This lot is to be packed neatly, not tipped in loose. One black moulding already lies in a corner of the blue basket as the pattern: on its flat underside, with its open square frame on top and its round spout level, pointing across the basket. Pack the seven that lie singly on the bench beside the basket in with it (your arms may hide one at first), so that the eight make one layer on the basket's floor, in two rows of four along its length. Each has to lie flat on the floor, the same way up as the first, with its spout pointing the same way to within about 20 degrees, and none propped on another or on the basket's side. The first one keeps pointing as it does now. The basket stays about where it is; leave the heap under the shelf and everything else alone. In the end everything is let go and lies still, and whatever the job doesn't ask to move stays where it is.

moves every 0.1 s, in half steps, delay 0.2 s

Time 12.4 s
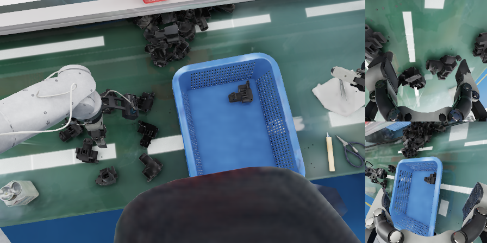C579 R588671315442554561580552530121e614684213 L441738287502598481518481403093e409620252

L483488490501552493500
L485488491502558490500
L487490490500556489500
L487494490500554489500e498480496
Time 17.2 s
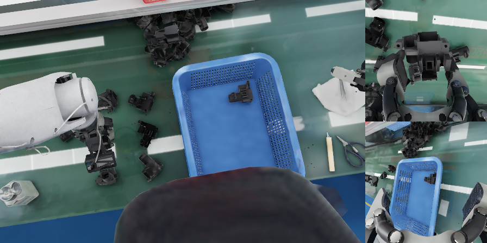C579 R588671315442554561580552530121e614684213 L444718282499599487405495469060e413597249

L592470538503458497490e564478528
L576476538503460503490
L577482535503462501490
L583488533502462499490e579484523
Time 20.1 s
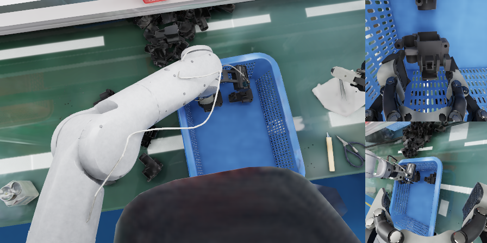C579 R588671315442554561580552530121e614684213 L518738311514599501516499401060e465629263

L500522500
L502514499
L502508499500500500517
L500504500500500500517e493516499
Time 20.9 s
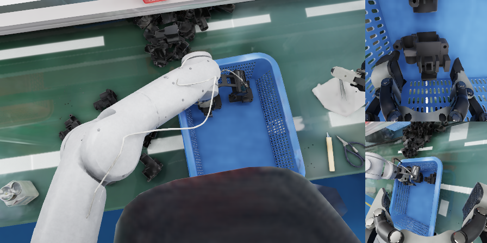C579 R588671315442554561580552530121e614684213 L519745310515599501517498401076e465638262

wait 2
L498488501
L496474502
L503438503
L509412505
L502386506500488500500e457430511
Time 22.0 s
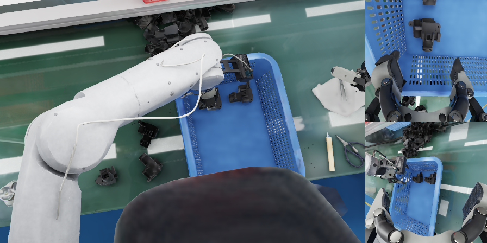C579 R588671315442554561580552530121e614684213 L516720310515599501531496405077e453621265

L380480466493440499505
L380488466492440497507
L378494466492438497505
L380500466494438496500
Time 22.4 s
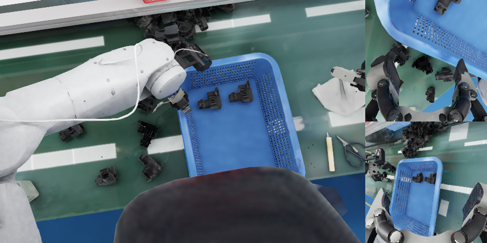C579 R588671315442554561580552530121e614684213 L493714305514599503569493428087e429612261

L380502466494438496500
L380506466494438496500
L380508468494438496500
L380514468493436494500
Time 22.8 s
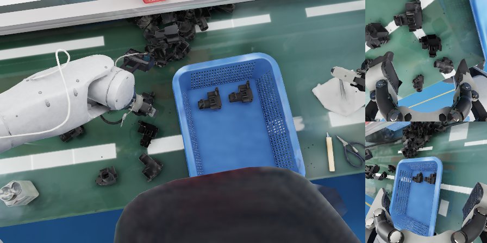C579 R588671315442554561580552530121e614684213 L468714299514599506594488467091e408611250

L381518469493436494500
L383528469493436494500
L386534470493436494500
L387548469493438494500
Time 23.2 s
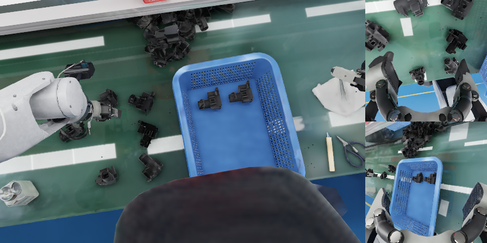C579 R588671315442554561580552530121e614684213 L443717293514599508598485513091e392614235

L388558471493440494500
L409566475494458496500
L428570484497474499500
L461558490500488500500
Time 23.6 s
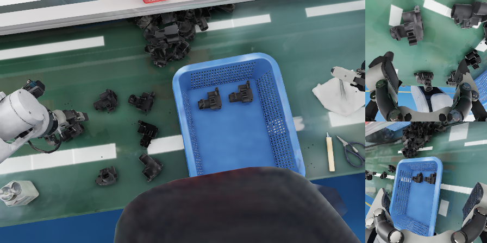C579 R588671315442554561580552530121e614684213 L421727288515598510583482553091e384620222

L482544492
L499520498
L502506499
hold
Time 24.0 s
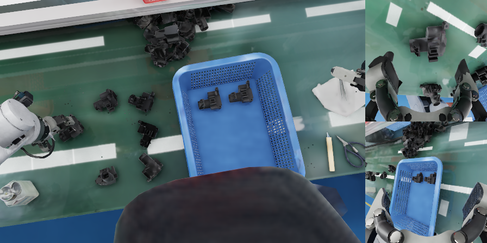C579 R588671315442554561580552530121e614684213 L413737286514598510578483560091e384624221

hold
L503514503
L506528504
L506540504
L509544505
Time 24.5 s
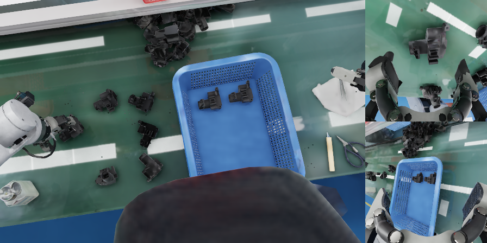C579 R588671315442554561580552530121e614684213 L414739286514598511578482560091e385625223

L508540503
L505534502
L503524503
L503514503
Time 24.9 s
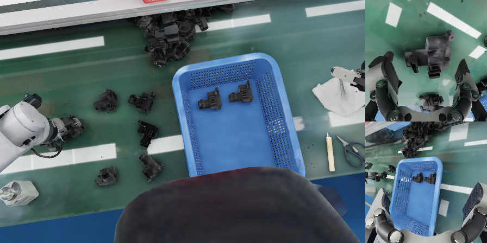C579 R588671315442554561580552530121e614684213 L415747287514598510578483560091e387628227

L503506503499502498460
L501502502499502498460
L500500500500500500500
L500500500500500500508
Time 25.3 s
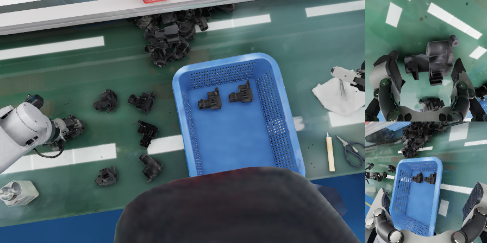C579 R588671315442554561580552530121e614684213 L415749287514598510578483560076e388630228

L502498499500500500508
L500498500500500500507
hold
hold
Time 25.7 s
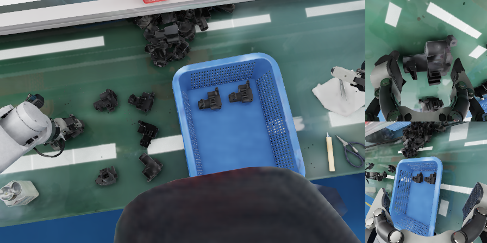C579 R588671315442554561580552530121e614684213 L416749288514598510578482560078e388630228

hold
L499500498498500501500
L499500498495500504500
L500500500496500506500
L503500503496500506500
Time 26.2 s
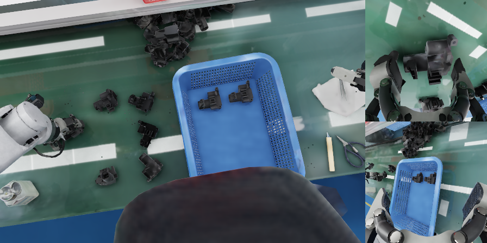C579 R588671315442554561580552530121e614684213 L415749287514599509578484560079e388630228

L503502501497500503460
L502500504500502500460
L498500501500500500460
L500500500500500500460
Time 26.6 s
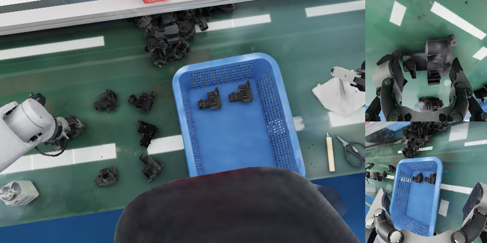C579 R588671315442554561580552530121e614684213 L416749287511599507579487560072e389630230

L500500500500500500460
hold
L502488499
L504476500
L518448497
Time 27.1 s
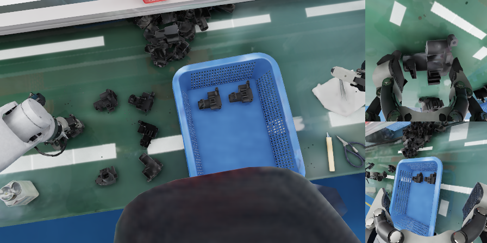C579 R588671315442554561580552530121e614684213 L416748287511599507579487560072e389629230

L534428492
L566408492502506499490
L587398490502510499490
L606402488503512497490
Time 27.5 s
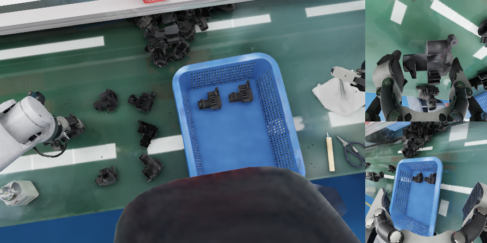C579 R588671315442554561580552530121e614684213 L420738285510599506579489560072e387625227

L611412486503514497490
L620424480503516497490e519462531
L628434479503516497490e531460548
L627448473500516500490
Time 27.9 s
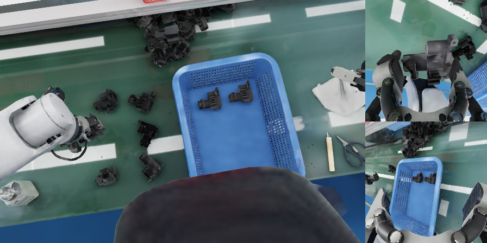C579 R588671315442554561580552530121e614684213 L441720282511599505583487554072e387619227

L632458473499516498490
L638470473501516497490
L636478474502516499490
L639488470501518497490e602470583
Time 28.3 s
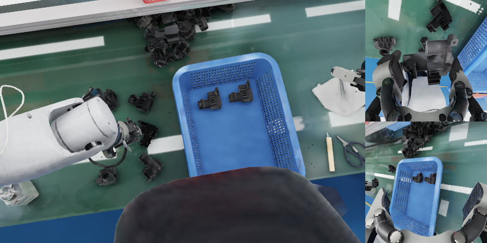C579 R588671315442554561580552530121e614684213 L467710277513599504588486546072e396613239

L641494469501518497490e619462578
L630504474501516502490
L634510472500514500490
L637520471501514497490e644486544
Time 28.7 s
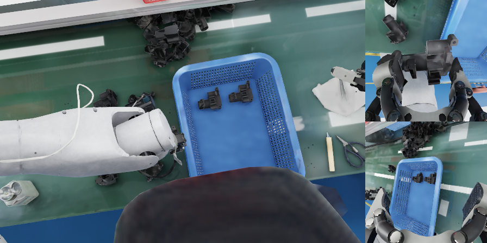C579 R588671315442554561580552530121e614684213 L495708271515599503592485537072e416608255

L637526471501516497490e654484531
L626538476503516501490
L628546475502514499490
L626556469499512498490e631544497
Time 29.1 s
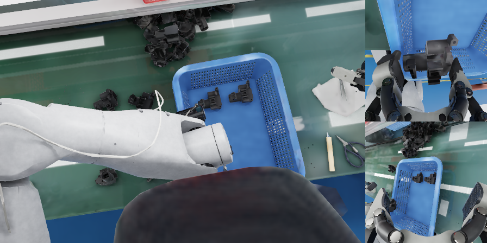C579 R588671315442554561580552530121e614684213 L522712266516599502595484527072e444608263

L622562471499512498490e626552486
L597564479500508500490
L578562480
L547548487
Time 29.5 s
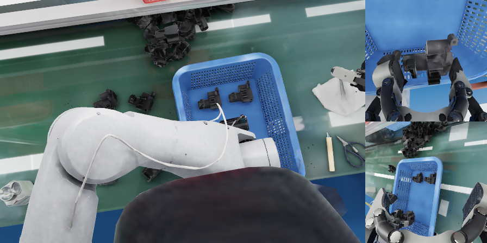C579 R588671315442554561580552530121e614684213 L546723261517598502597483519072e468617263

L526534489
L510518498e501532497
L507506495
hold
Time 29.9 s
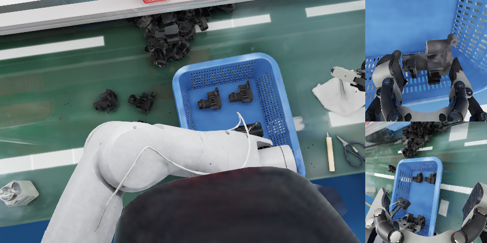C579 R588671315442554561580552530121e614684213 L555732259517599501597483519072e477626260

hold
hold
L501514502
L499526503
L497540499
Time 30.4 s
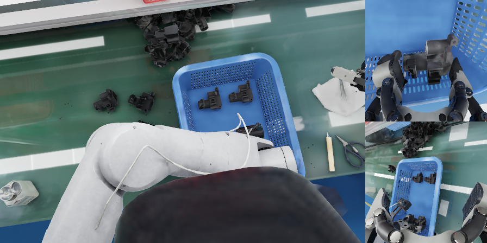C579 R588671315442554561580552530121e614684213 L556732258517598501597483519072e477628260

L500546496
L500542494
L501534493
L502524495
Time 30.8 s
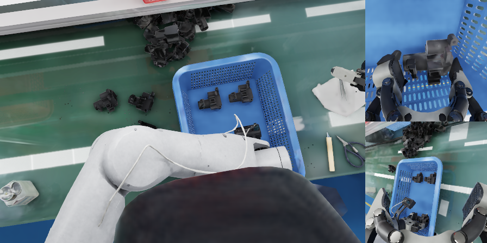C579 R588671315442554561580552530121e614684213 L555740259517598502597483519072e477635259

L500516496
L500508496500502500514
L500504496500502500513
L500502496500500500511
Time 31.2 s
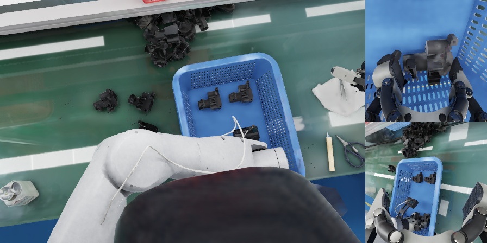C579 R588671315442554561580552530121e614684213 L555744259517598502597483519072e477639258

hold
L500500496
hold
hold
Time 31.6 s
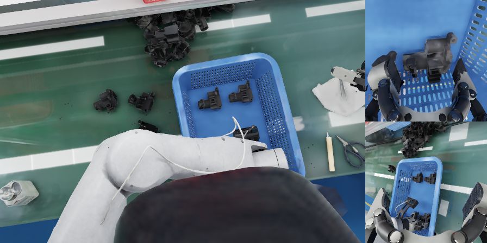C579 R588671315442554561580552530121e614684213 L555744259517598502597483518084e477640258

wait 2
L498488501
L494478500
L479450502
L465430504498500501500
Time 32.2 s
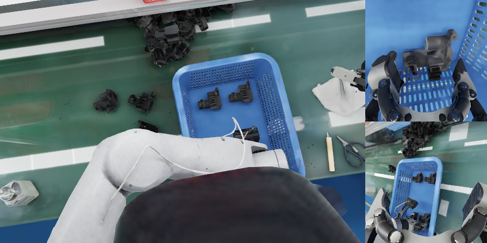C579 R588671315442554561580552530121e614684213 L555743258517598502597483518084e476638259

L442410507491500499494
L423400508486498497494
L405404511481494497485
L395412509478494498488e405392505
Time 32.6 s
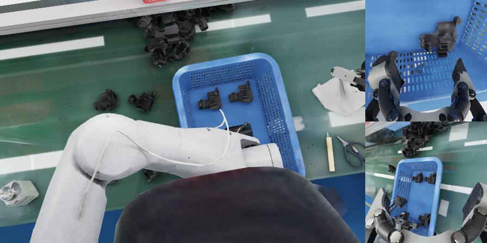C579 R588671315442554561580552530121e614684213 L546729258517598497597484520081e465629263

L383428510478494498482e407390491
L371440517481496501488
L365458513479496502484
L368470510478494500490e410444466
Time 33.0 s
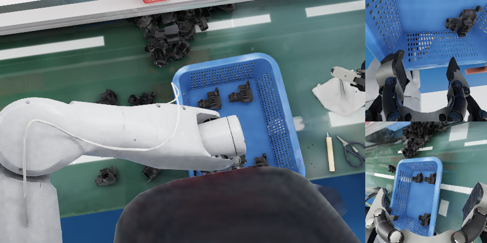C579 R588671315442554561580552530121e614684213 L525712258519596480596486525061e445611264

L365484509477492501494e426442464
L356492512478494505500
L359506511477494503500
L362514512479492502500e457484475
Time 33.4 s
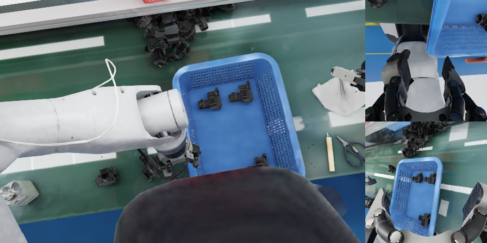C579 R588671315442554561580552530121e614684213 L498707259520591464595491530048e427601258

L363526509477492503500e473492483
L361534510476494506500
L369550507478494505500
L378560503480494504500
